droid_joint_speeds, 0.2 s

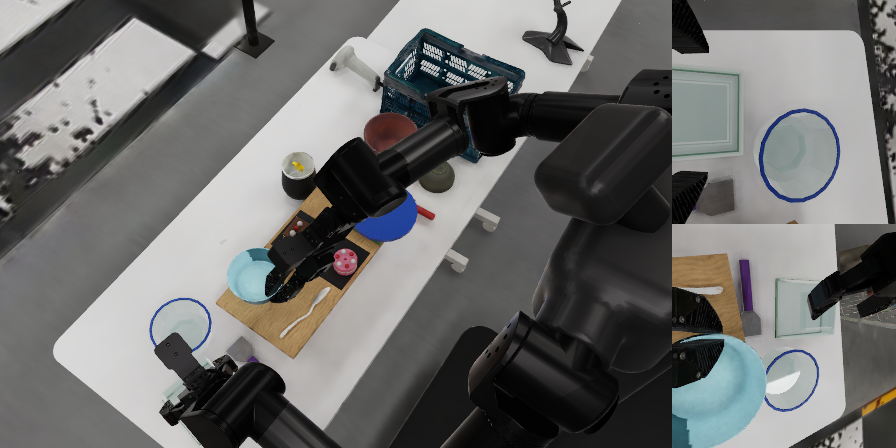R joints -65 -3 77 -82 -45 62 2, 477 192 191, 31 49 -81, 94 -28 19, 5. L joints -16 39 -4 -92 22 68 -20, 519 413 113, 52 -10 -85, -21 -98 -1, 102. Camera 91 552 1332, 28 -42 -86, -83 -55 0

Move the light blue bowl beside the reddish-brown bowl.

[0.13, -0.61, -0.36, -0.87, -0.38, 0.49, -0.43, 1.00, 0.00, 0.00, 0.00, 0.00, 0.00, 0.00, 0.00, 0.00]
